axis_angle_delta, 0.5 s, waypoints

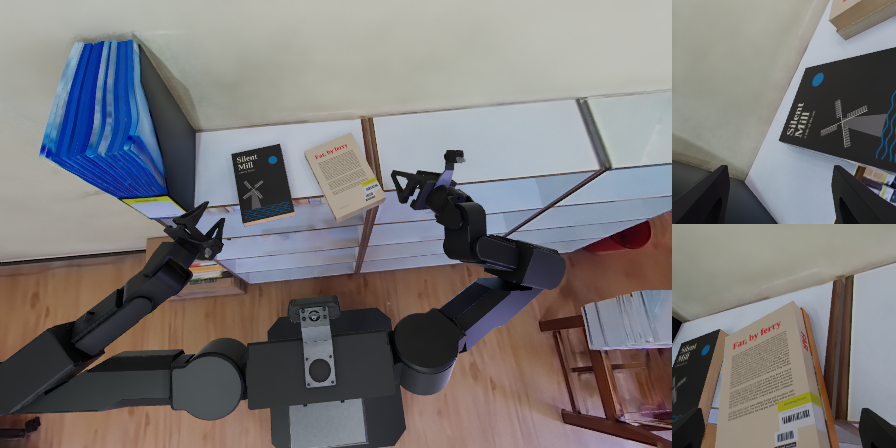R 379 -227 458, 79 45 -42, 19 -82 -54, 77. L 334 215 442, 84 -47 -27, -48 -42 -77, 52. Camera 31 -38 1212, 31 -2 -95, -9 -100 -1

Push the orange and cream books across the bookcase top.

right position: -1.7 0.2 -3.5; rotation: 0.93 0.31 0.20 16.8; gripper: 7.8
left position: -0.8 -2.6 -6.2; rotation: 0.59 -0.02 -0.81 13.7; gripper: 5.2
